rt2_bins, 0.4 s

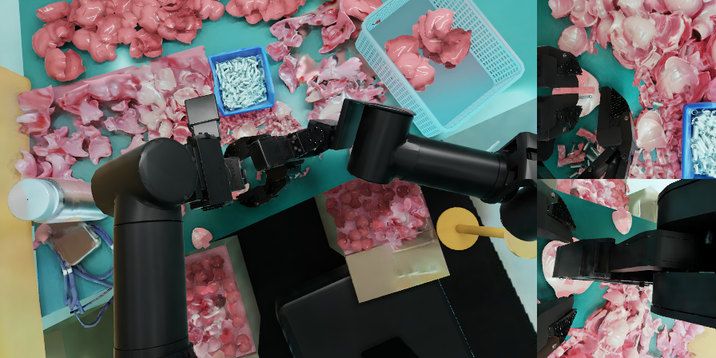R 535 208 14, 3 80 -60, 100 -4 0, 65. L 534 212 40, 2 -1 -100, -20 -98 0, 8. Camera 452 155 752, 8 -3 -100, -40 -91 0

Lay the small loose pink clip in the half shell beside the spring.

0 128 128 128 128 128 128 87 128 128 127 125 128 127 184
